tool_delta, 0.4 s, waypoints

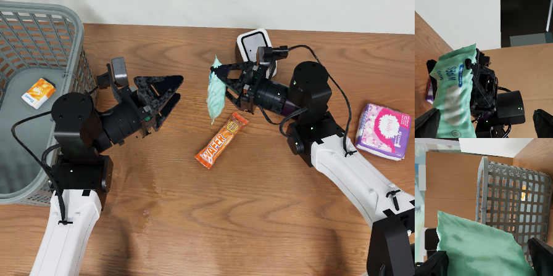R 30 608 364, -90 9 43, 13 99 8, 55. L -53 556 303, 80 7 59, 13 -99 -6, 70. Camera 888, 1 93 36, 100 -1 0

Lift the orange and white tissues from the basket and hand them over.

R623525517471532446493 L575509468538530533501
